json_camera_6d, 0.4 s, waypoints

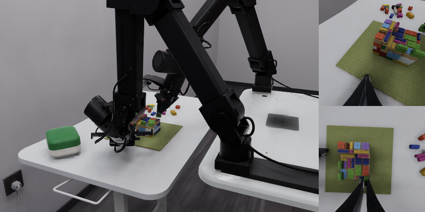R 2 20 944, -37 81 45, 37 -31 87, 6. L -105 100 881, -1 26 97, 100 -2 2, 0. Camera 409, 0 -94 -34
{"right": {"position": [0.002, 0.020, 0.944], "rotation": [-0.849, -0.495, 0.186, 0.374, -0.313, 0.873], "gripper": 0.006}, "left": {"position": [-0.105, 0.100, 0.881], "rotation": [-0.023, -0.966, 0.256, 1.000, -0.020, 0.015], "gripper": 0.000}}

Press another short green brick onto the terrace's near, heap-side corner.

{"right": {"position": [-0.001, 0.022, 0.947], "rotation": [-0.835, -0.516, 0.190, 0.391, -0.313, 0.866], "gripper": 0.001}, "left": {"position": [-0.105, 0.101, 0.881], "rotation": [-0.024, -0.966, 0.258, 1.000, -0.020, 0.016], "gripper": 0.000}}
